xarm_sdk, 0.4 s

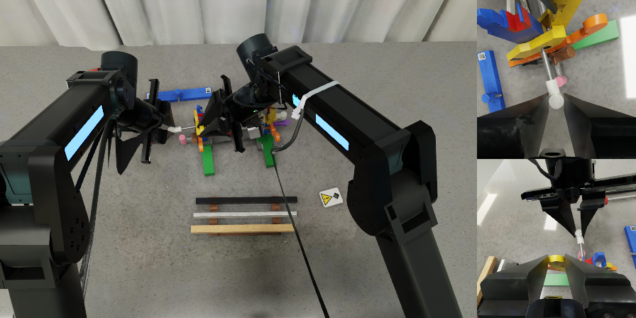R 466 79 150, -12 78 -62, 99 7 -10, 20. L 497 152 101, 17 -36 -92, -95 18 -25, 15. Camera 148 36 761, 37 -4 -93, -9 -100 0
right.set_servo_cartesian([465.9, 79.4, 149.5, -171.1, -51.1, 87.1])
right.set_gripper_position(204)
left.set_servo_cartesian([497.1, 151.8, 101.1, -164.8, -18.2, -105.3])
left.set_gripper_position(148)

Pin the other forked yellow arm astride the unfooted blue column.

right.set_servo_cartesian([468.1, 79.7, 153.9, -173.0, -51.4, 88.7])
right.set_gripper_position(0)
left.set_servo_cartesian([498.1, 143.7, 102.4, -164.7, -18.2, -105.2])
left.set_gripper_position(0)
